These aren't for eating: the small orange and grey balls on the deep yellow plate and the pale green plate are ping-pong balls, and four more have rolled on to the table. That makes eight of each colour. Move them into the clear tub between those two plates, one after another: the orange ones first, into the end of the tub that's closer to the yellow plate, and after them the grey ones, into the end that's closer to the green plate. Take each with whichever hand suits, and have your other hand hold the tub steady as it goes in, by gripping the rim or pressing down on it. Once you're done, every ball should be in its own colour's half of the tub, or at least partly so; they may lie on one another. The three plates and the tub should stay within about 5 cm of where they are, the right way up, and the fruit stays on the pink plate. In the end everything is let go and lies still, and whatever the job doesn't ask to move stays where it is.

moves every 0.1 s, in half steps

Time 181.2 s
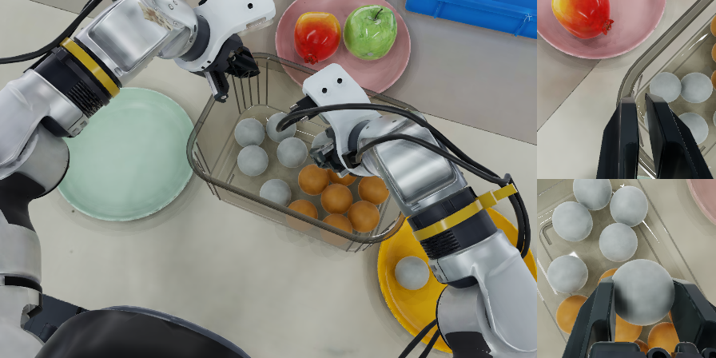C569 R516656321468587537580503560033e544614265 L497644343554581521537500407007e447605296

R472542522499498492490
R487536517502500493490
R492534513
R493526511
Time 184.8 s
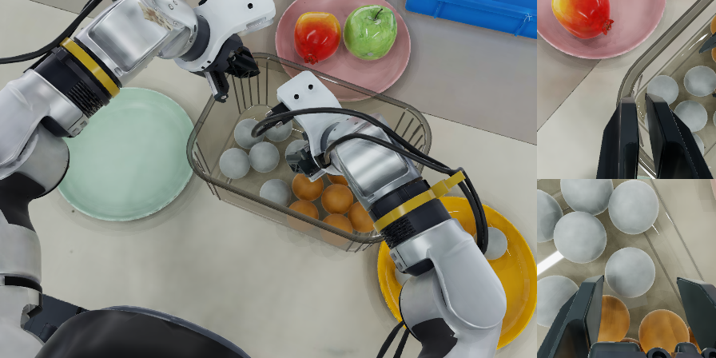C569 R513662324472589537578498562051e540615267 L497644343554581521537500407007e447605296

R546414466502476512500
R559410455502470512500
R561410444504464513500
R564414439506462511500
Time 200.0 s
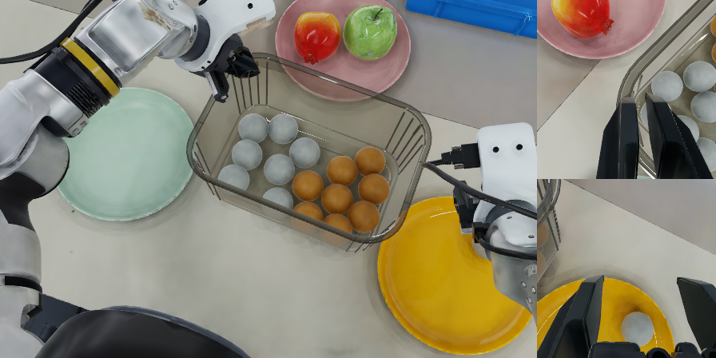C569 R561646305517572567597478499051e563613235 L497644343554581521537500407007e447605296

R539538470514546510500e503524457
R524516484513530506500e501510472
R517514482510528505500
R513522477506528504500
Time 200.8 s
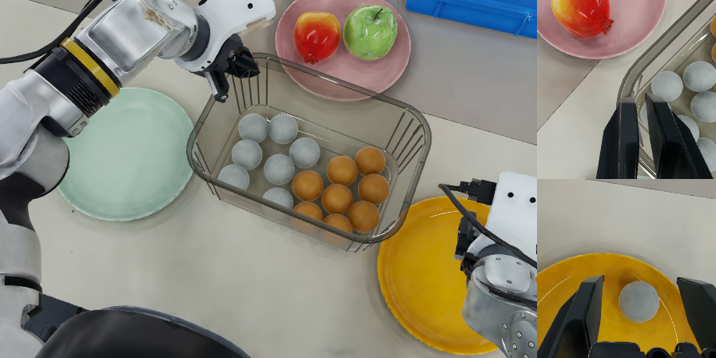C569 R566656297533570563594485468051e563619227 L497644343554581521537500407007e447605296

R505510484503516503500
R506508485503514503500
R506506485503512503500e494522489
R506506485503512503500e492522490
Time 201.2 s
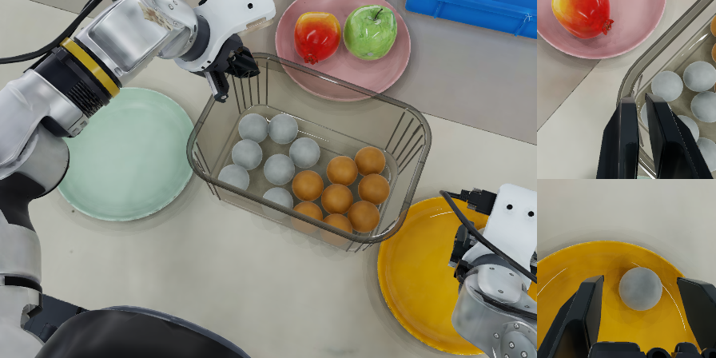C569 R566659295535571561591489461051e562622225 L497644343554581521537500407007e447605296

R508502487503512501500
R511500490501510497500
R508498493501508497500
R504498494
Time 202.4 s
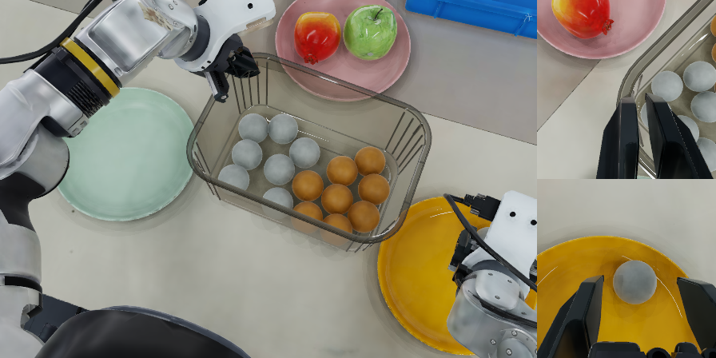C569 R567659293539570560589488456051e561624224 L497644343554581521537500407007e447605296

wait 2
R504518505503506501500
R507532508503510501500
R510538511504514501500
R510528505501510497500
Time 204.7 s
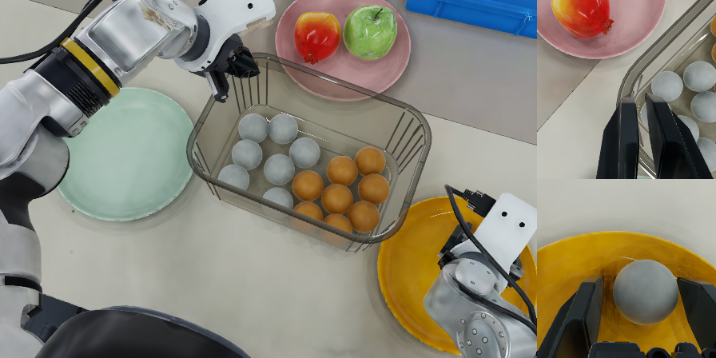C569 R569669296548569554579492440045e557633228 L497644343554581521537500407007e447605296

R500500500500500500472
R500500500500500500484
R500500500500500500492
R500500500500500500492
R500500500500500500492
R504488505500488500490
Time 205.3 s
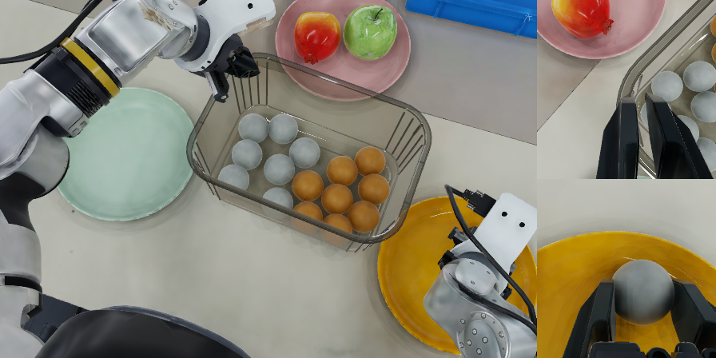C569 R569669297548569554580492440032e557632228 L497644343554581521537500407007e447605296

R505476509501478497490
R504460513501464497490
R498452520504458499490
R489448525502454499490
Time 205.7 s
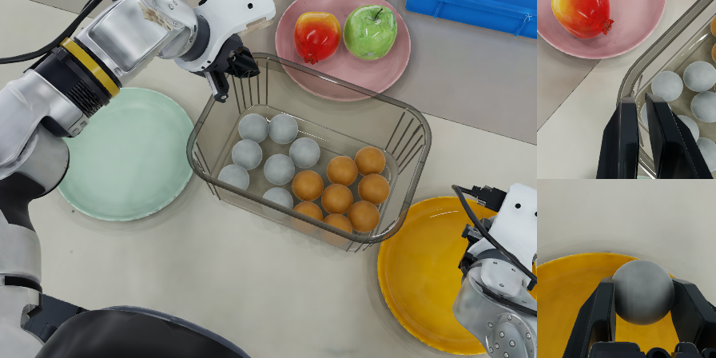C569 R570663299537568563590490457032e560626227 L497644343554581521537500407007e447605296

R482450527502454499490
R477448527502454499490
R474450523500454500490
R471448520498454501490
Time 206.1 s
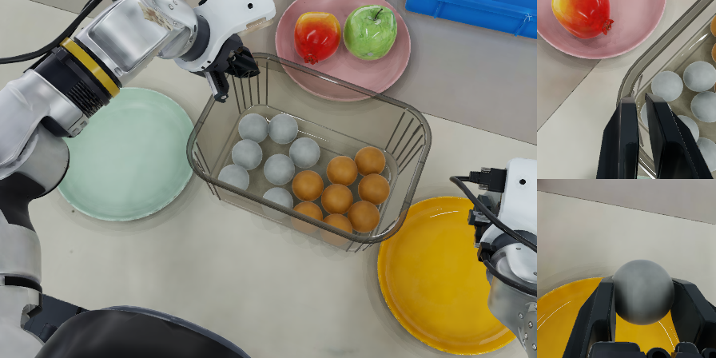C569 R566652305517566573598491485032e563618228 L497644343554581521537500407007e447605296

R466450518496454501490
R463452515496456501490
R460452511496456501490
R454454509496456499490
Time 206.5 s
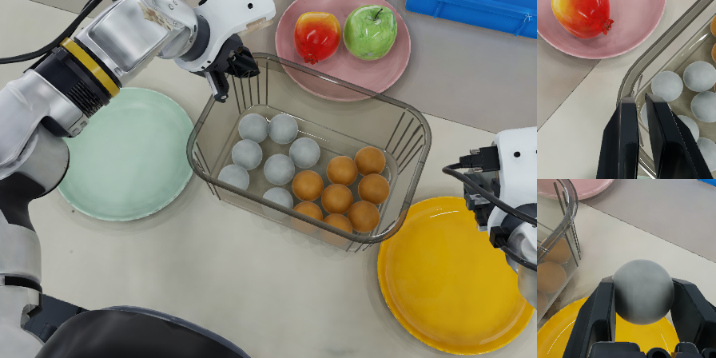C569 R558642308495566575599492514032e564612232 L497644343554581521537500407007e447605296

R452458508496456499490
R446464508496458501490
R441470507494458502490
R433482508494456502490
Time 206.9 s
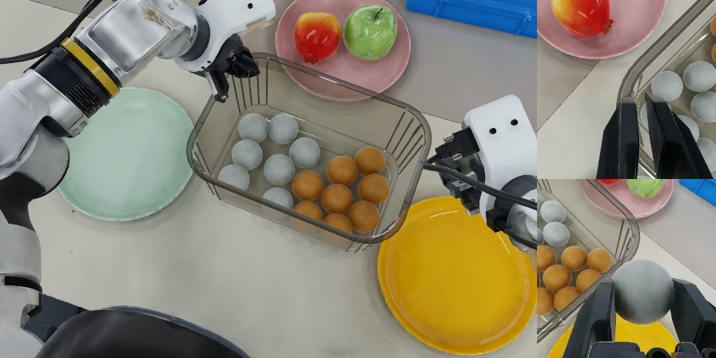C569 R547635311474567570591492541032e563609236 L497644343554581521537500407007e447605296

R431490508494456500490
R429502509496456499490
R425504510496458499490
R425514510496458499490
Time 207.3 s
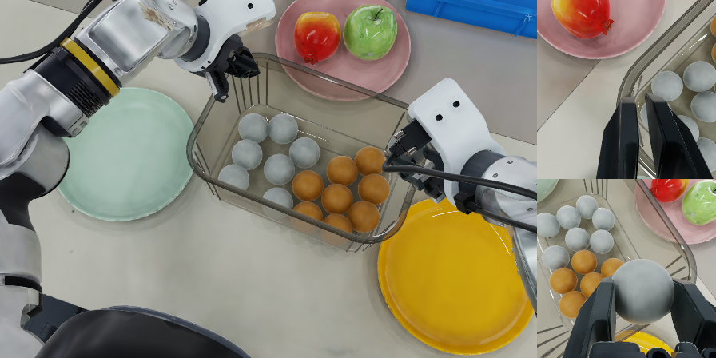C569 R533635312456569558576494565032e561609243 L497644343554581521537500407007e447605296

R425516510496458499490
R454514507498472501490
R453516505497474499490
R443520506497470499490
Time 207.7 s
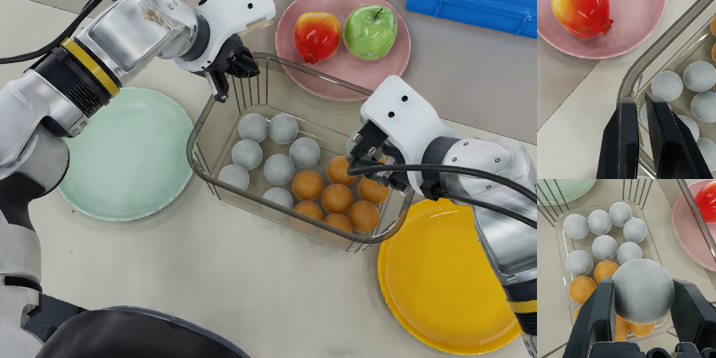C569 R522638313445570546561496579032e558610250 L497644343554581521537500407007e447605296

R447516505498472501490
R451518506497474499490
R444522504497470499490
R447520505497472499490
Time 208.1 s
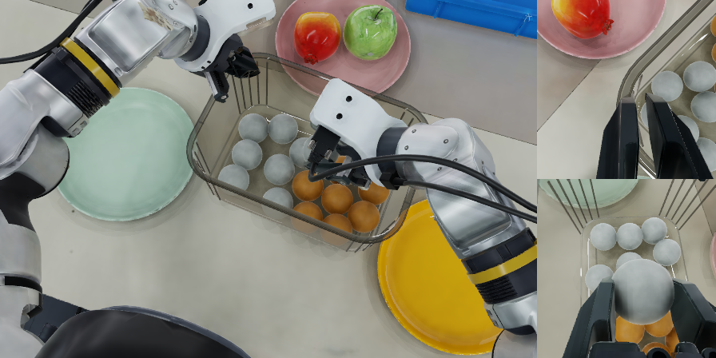C569 R511643314438571533545497589032e554612256 L497644343554581521537500407007e447605296

R453524503497472499490
R444530504497470499490
R446528503497472499490
R450532502497472499490
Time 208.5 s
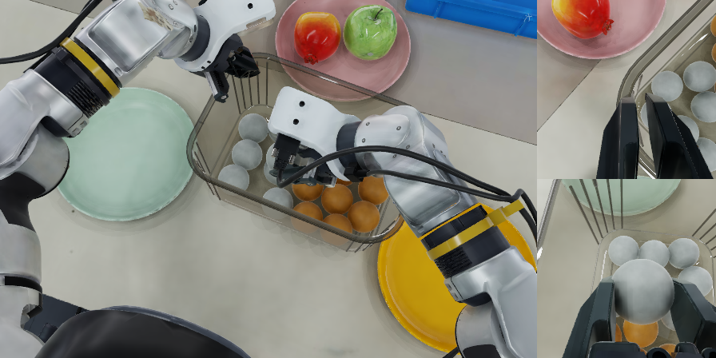C569 R501649314434572520528499596032e548615262 L497644343554581521537500407007e447605296

R450534502497472499490
R450536502499472498490
R476522504501486497490
R495524504501492497490
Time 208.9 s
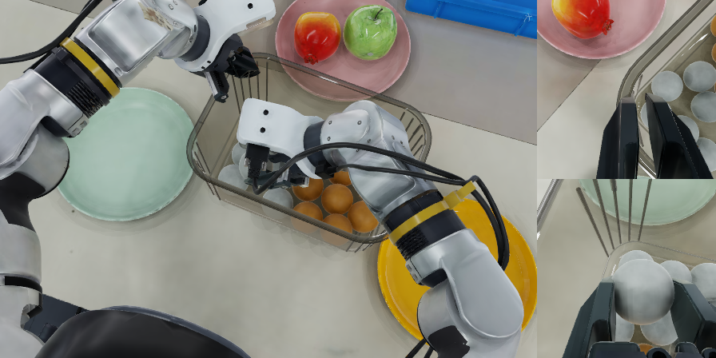C569 R494655314432573510514500599032e541617266 L497644343554581521537500407007e447605296

R501526502499494498490
R501532502
R498528501500496500490
R500522500500496500490
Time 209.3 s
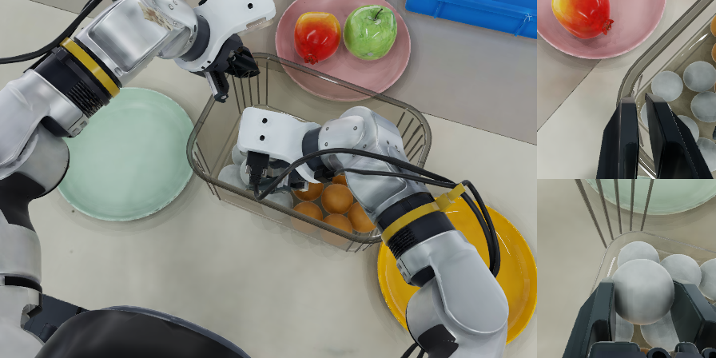C569 R494660314433574508511500599032e539619267 L497644343554581521537500407007e447605296

R498518501
R500516500498496501490
R500516500
R500514500
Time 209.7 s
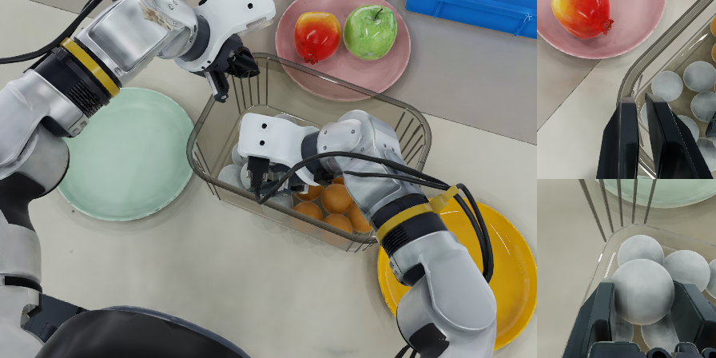C569 R494663314433574506509500600032e538621267 L497644343554581521537500407007e447605296

R498512501500498500490
R498506501
hold
hold
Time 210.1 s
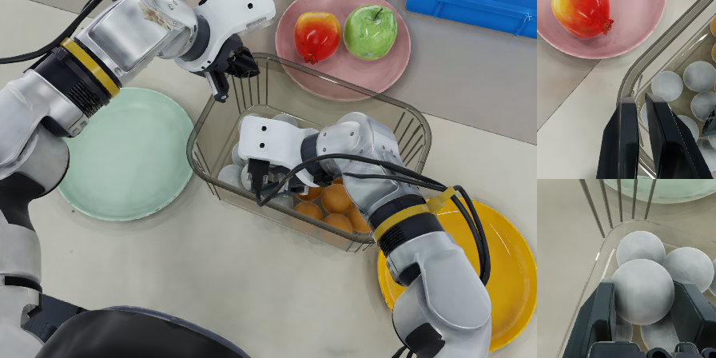C569 R494664314433574506509500600032e537621267 L497644343554581521537500407007e447605296

hold
R497498499499500503520
R497498499498500501520
R498498501500500500513
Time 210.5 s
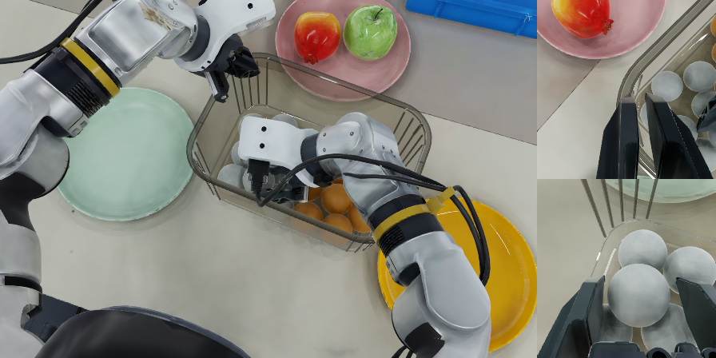C569 R494665314433574506508500600050e537621267 L497644343554581521537500407007e447605296

hold
hold
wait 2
R510474499
R520448497
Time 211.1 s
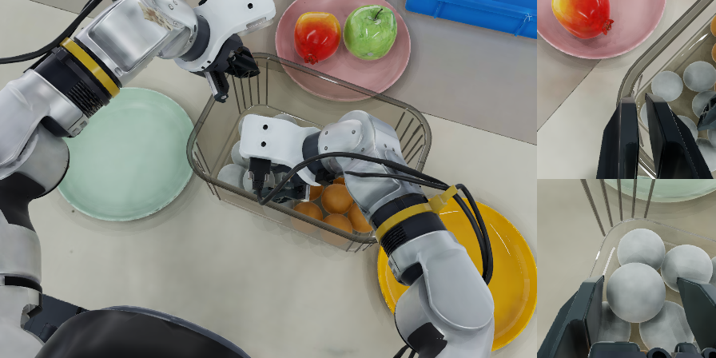C569 R496662314434575506509500600051e538620267 L497644343554581521537500407007e447605296

R527432497499512503500
R521428499499522504500
R521432499500534506500
R518434498503538509500
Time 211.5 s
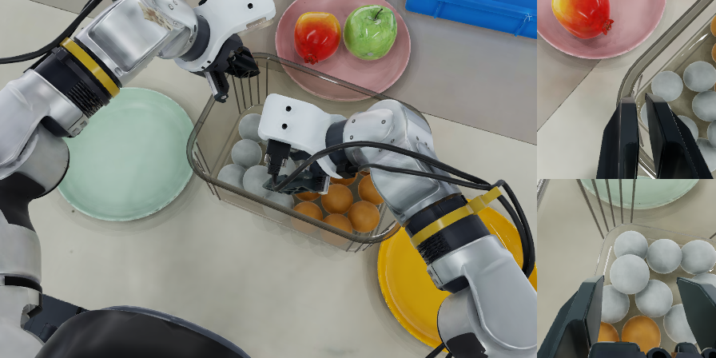C569 R501651314435574515523500597051e546615263 L497644343554581521537500407007e447605296

R527440493504542511500
R533444491504542513500
R542448486508540516500
R552450485510540518500
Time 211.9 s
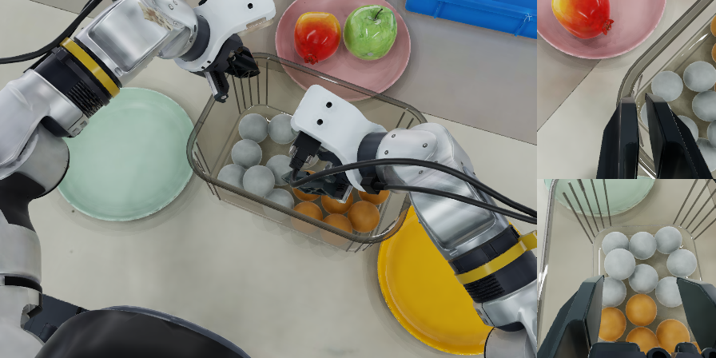C569 R509643312436569535548500588051e554613255 L497644343554581521537500407007e447605296

R559452482510536518500
R563454481512532517500
R552462485511526513500
R556466484513522513500e521506442
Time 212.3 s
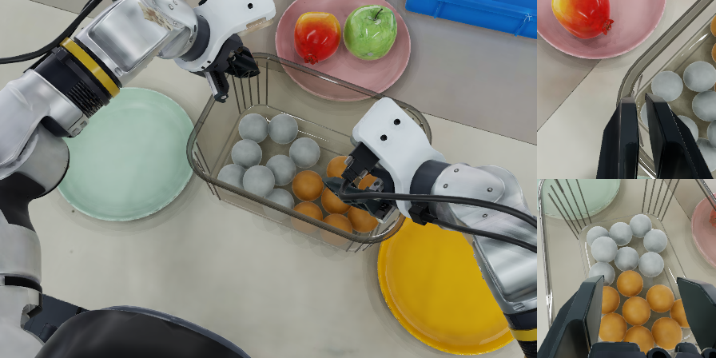C569 R520638308440562550564501577051e561612243 L497644343554581521537500407007e447605296

R561466482513520513500e518504439
R576464481515524512500
R549468490511516509500
R549470488511512507500
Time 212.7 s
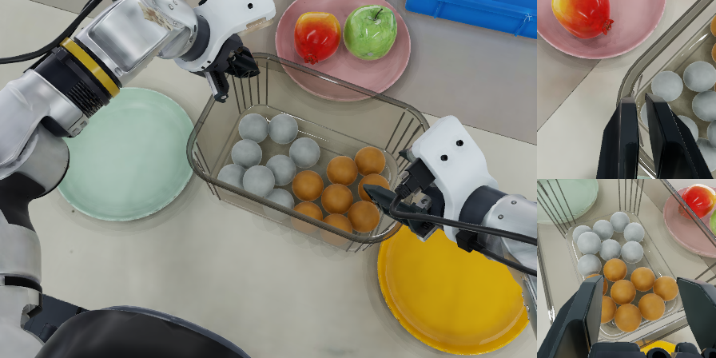C569 R530634305443556559572501569051e563612233 L497644343554581521537500407007e447605296

R560474484511514507500
R575478477511518507500
R552476487510512505500
R546474491509510503500
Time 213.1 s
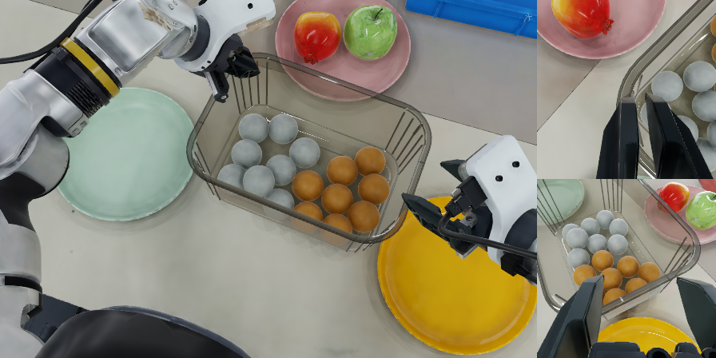C569 R540632301446552566577501563051e564610226 L497644343554581521537500407007e447605296

R543480490508508504500
R546486487505510503500
R537484492507508502500
R532484494506506500500
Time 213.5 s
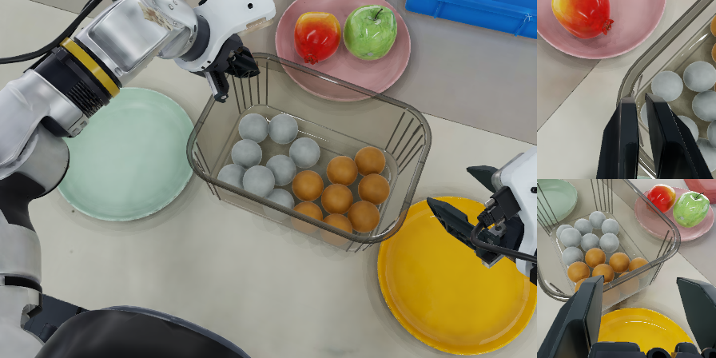C569 R545630299447550569580501560051e564608222 L497644343554581521537500407007e447605296

R528488495504506501500
R525490494503506501500
R523492494503506501500
R525492494502506499500
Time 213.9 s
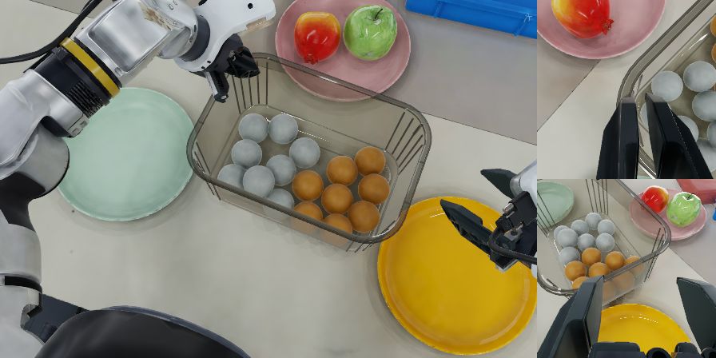C569 R548629298448548570581502559051e564607221 L497644343554581521537500407007e447605296

R525492494504506499500
R520494496
R512494498
R508492499
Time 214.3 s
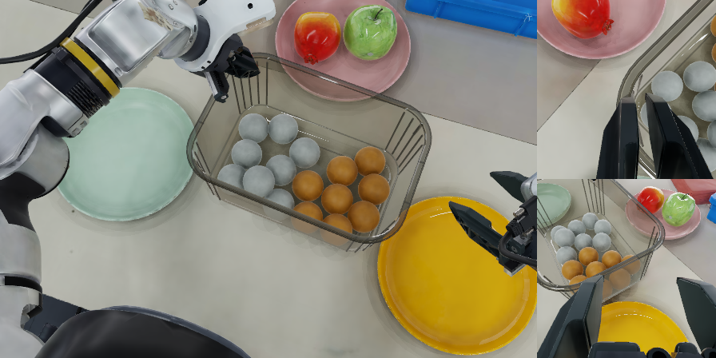C569 R550629297449548571582501558051e564606220 L497644343554581521537500407007e447605296

R508496499
R510496499
R508498499
R508498499
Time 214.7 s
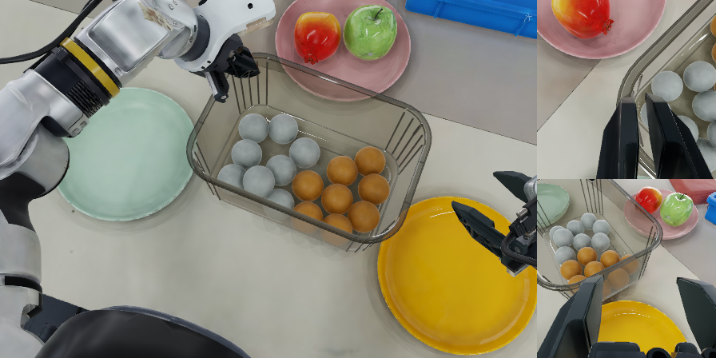C569 R551629297449548572582501557051e563606220 L497644343554581521537500407007e447605296

R504498501
hold
hold
hold
L500500500500500500540
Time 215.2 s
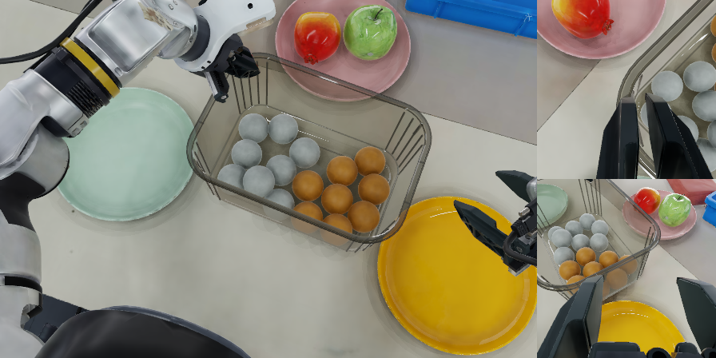C569 R551628297450547572582501557051e563606220 L496645343554582522538500407012e447605296

L500500500500500500540
L505494496499502498536
L509488497501504496516
L510488499501502496505
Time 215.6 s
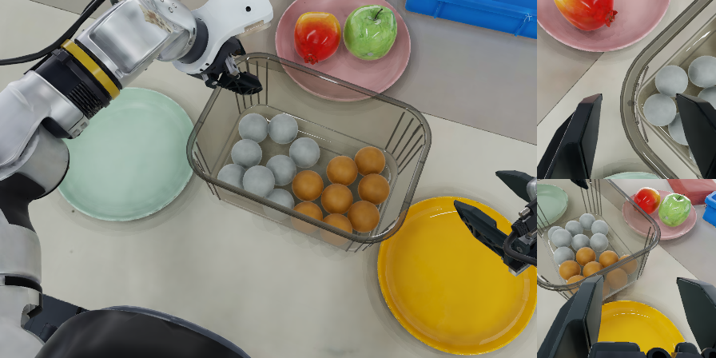C569 R551628297450547572582501557051e563606220 L495646343552582522538500408051e447605296

L508488499
L506490500
L503494501
L497468499
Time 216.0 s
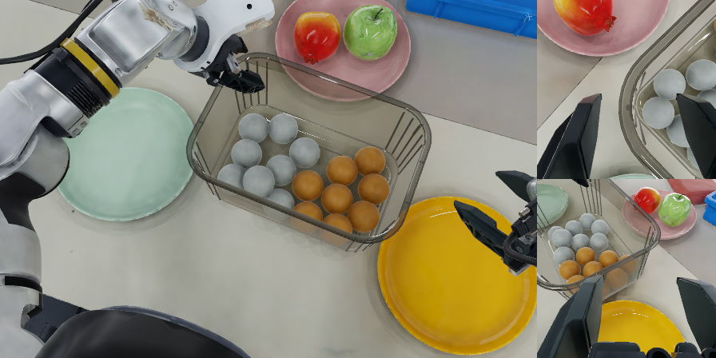C569 R551628297450547572582501557051e563606220 L496644343554581522538500407052e447604296

L494438496
L472416491503500495500
L453414484503498491500
L436440479506498481500
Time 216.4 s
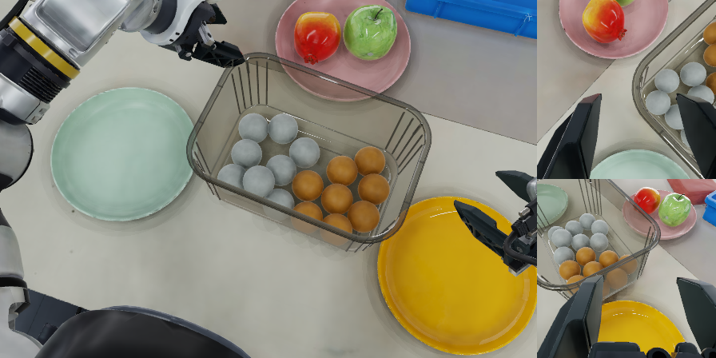C569 R551628297450547572582501557051e563606220 L489629343557578526540502408052e440598294

L443466475507502477500
L453486478509502476500
L480486484507504483500
L484490489507502483500
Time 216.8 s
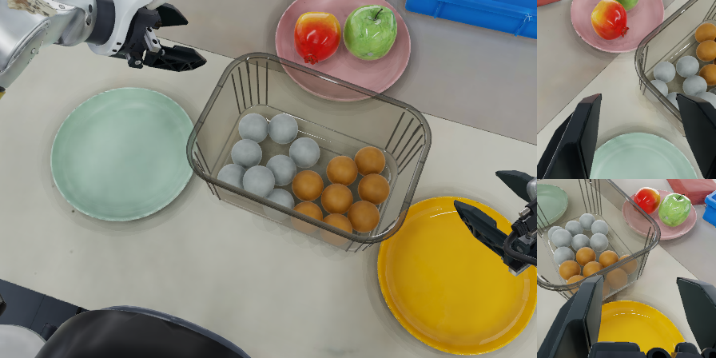C569 R551628297450547572582501557051e563606220 L480626340565570529540501409052e428599289

L478496492506500485500
L471500495506498485500
L482496496504500488500
L486496496505500490500
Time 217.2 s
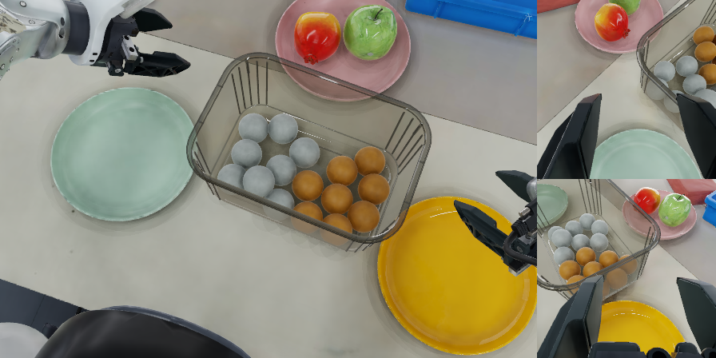C569 R551628297450547572582501557051e563606220 L476626339569565532541501409052e423601285

L484498497503500491500
L482500497503498491500
L484500497501498491500
L484500497502498493500
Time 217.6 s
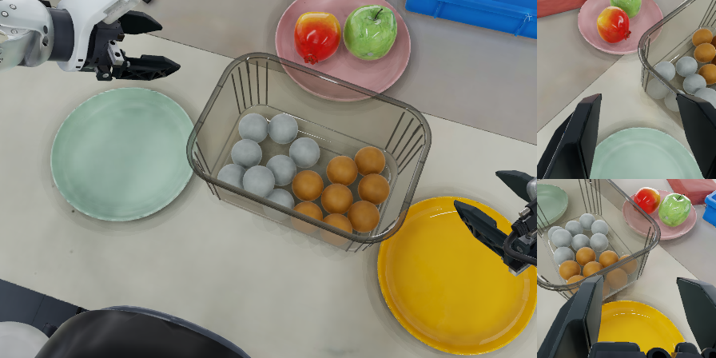C569 R551628297450547572582501557051e563606220 L473626338572561533541500409052e420601283

L489500499
L494500500
hold
hold
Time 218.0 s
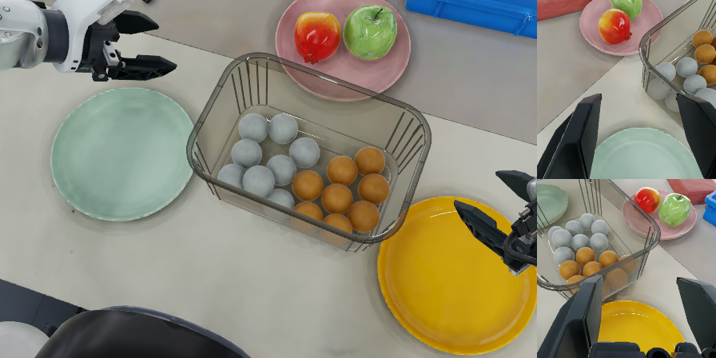C569 R551628297450547572582501557051e563606220 L472626338573560534542501409052e419601282

L496502501
L496502501
L496502501
hold
hold
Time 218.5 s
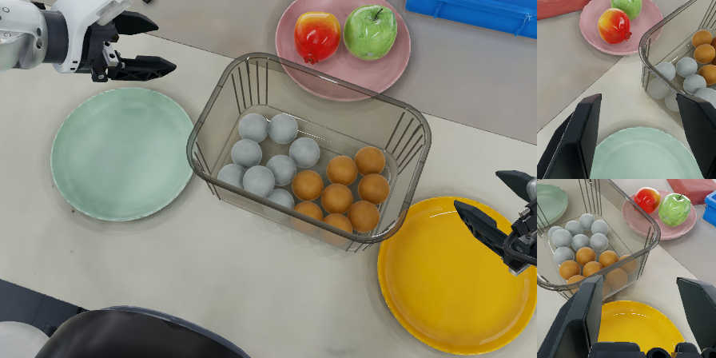C569 R551628297450547572582501557051e563606220 L472626338573560534542500409052e419601282

hold
hold
hold
hold
